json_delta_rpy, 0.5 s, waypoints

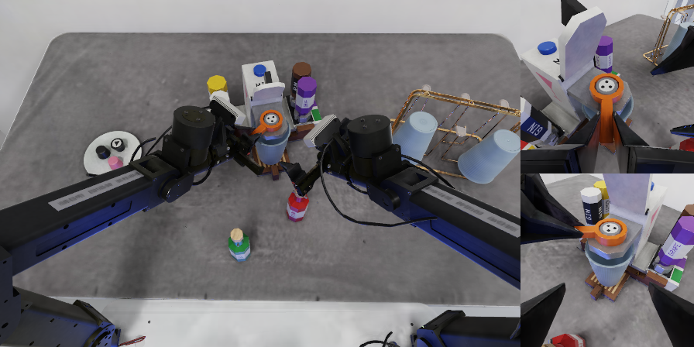R 352 -72 145, 57 60 -56, 72 -70 -1, 94. L 378 25 160, 64 -60 -49, -68 -73 1, 14. Camera -1 -3 726, 46 2 -89, 2 -100 -1

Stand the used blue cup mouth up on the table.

{"right": {"position": {"x": 14.9, "y": 17.1, "z": -14.0}, "rotation": {"roll": 1.0, "pitch": -2.0, "yaw": -3.7}, "grip": 1.00}, "left": {"position": {"x": -2.8, "y": -0.3, "z": 21.9}, "rotation": {"roll": 0.1, "pitch": 0.1, "yaw": 0.0}, "grip": 0.00}}
